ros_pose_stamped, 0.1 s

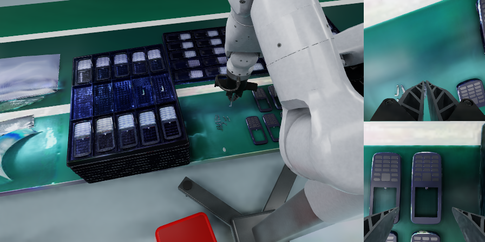R 394 -44 58, 25 0 -97, 0 -100 0, 65. L 389 169 65, 4 -2 -100, -34 -94 0, 2. Camera -125 440 762, 55 -9 -83, -17 -99 -1
right_pose: {position: {x: 0.3940, y: -0.0443, z: 0.0579}, orientation: {x: -0.992, y: 0.001, z: -0.128, w: 0.000}}
right_gripper: {position: 0.0649}
left_pose: {position: {x: 0.3886, y: 0.1687, z: 0.0652}, orientation: {x: 0.985, y: -0.173, z: 0.023, w: 0.005}}
left_gripper: {position: 0.0025}

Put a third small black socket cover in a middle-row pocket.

right_pose: {position: {x: 0.3938, y: -0.0443, z: 0.0578}, orientation: {x: -0.992, y: 0.001, z: -0.128, w: 0.000}}
right_gripper: {position: 0.0663}
left_pose: {position: {x: 0.3926, y: 0.2099, z: 0.0994}, orientation: {x: 0.987, y: -0.160, z: 0.032, w: 0.006}}
left_gripper: {position: 0.0000}
